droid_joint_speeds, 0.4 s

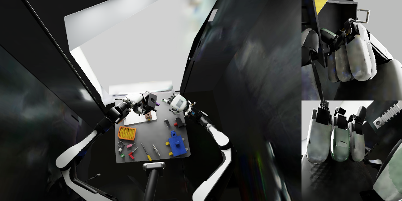R joints -44 -77 105 -22 70 -37, 558 -98 96, -11 79 -60, -51 -56 -65, 69, tips 45 116 73, 50 24 82, 23 78 2, 36 76 -13, 48 75 -28. L joints -3 -66 66 19 25 15, 483 50 206, -21 -81 -54, 98 -20 -6, 2, tips 29 -89 61, 33 -65 66, 9 -85 -1, 27 -83 -16, 40 -82 -29. Camera 74 8 1189, 43 0 -90, -4 -100 -2

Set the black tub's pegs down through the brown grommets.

[-0.03, -0.08, 0.09, -0.01, 0.00, 0.02, 0.23, 0.000, 0.000, 0.000, 0.000, 0.000, 0.000, 0.000, 0.000, 0.000, 0.000, 0.000, 0.000, 0.000, 0.000, 0.000, -0.11, -0.25, 0.01, 0.46, 0.55, -0.08, 1.00, 0.000, 0.000, 0.000, 0.000, 0.000, 0.000, 0.000, 0.000, 0.000, 0.000, 0.000, 0.000, 0.000, 0.000, 0.000]
